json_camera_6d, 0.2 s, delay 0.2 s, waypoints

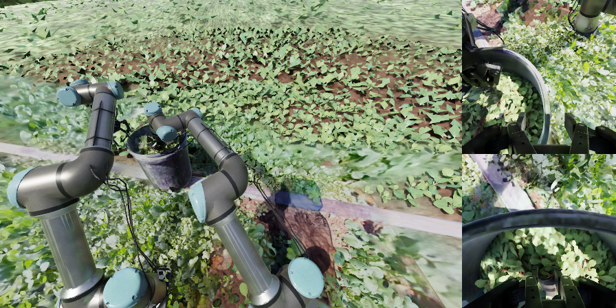R -382 -25 1057, -10 58 81, -72 52 -46, 27. L -567 -64 949, 37 81 46, -73 56 -40, 61. Camera 1054, -3 -69 -73
{"right": {"position": [-0.382, -0.025, 1.057], "rotation": [0.687, 0.627, -0.368, -0.721, 0.520, -0.459], "gripper": 0.027}, "left": {"position": [-0.567, -0.064, 0.949], "rotation": [0.580, 0.187, -0.793, -0.727, 0.558, -0.400], "gripper": 0.061}}

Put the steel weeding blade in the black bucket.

{"right": {"position": [-0.384, -0.008, 1.075], "rotation": [0.695, 0.614, -0.373, -0.713, 0.524, -0.467], "gripper": 0.000}, "left": {"position": [-0.568, -0.064, 0.950], "rotation": [0.577, 0.185, -0.795, -0.729, 0.556, -0.399], "gripper": 0.062}}
